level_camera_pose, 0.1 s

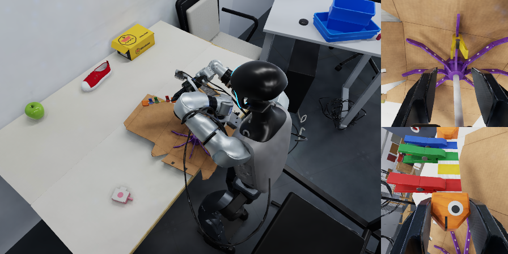R -67 809 730, -79 32 -52, -4 82 57, 34. L 95 855 615, -14 99 4, -27 1 -96, 37. Camera 958, 0 81 59, 100 0 0
R483702433421532448496582557034 L524714404486599504473501404037

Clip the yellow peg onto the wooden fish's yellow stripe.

R483702433421532448496582557020 L524716403487599504474500403038
